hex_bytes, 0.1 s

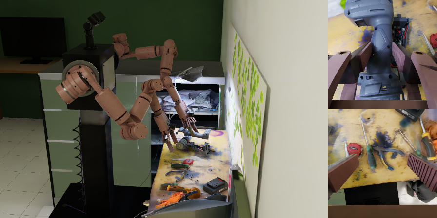R 52 790 1617, 40 91 -9, -23 0 -97, 81. L 173 836 1899, 47 85 -24, -48 1 -88, 37. Camera 931, 0 34 94, 100 0 0

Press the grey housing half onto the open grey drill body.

80080080080080080000082C88E8327C1817855AA5
